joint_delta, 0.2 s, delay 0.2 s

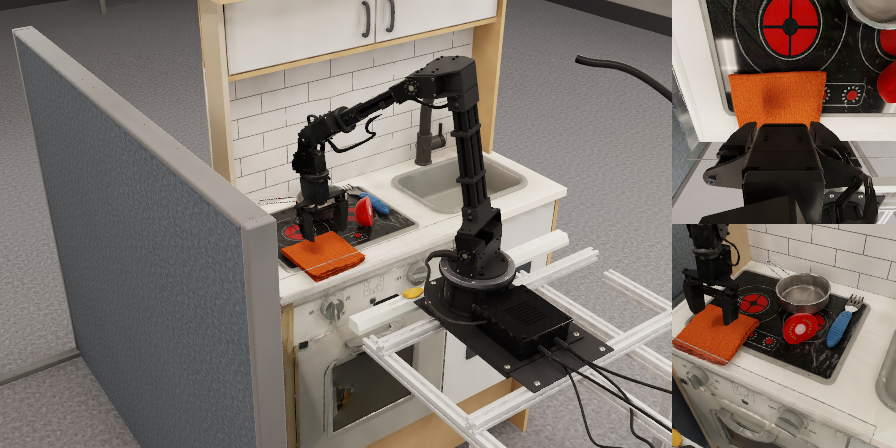R joints 24 12 23 4 66 19, 244 122 55, -18 -2 -98, 4 -100 1, 56. Camera -784 746 755, 73 -46 -50, -53 -84 -1

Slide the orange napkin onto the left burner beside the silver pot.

R500537522504442497500
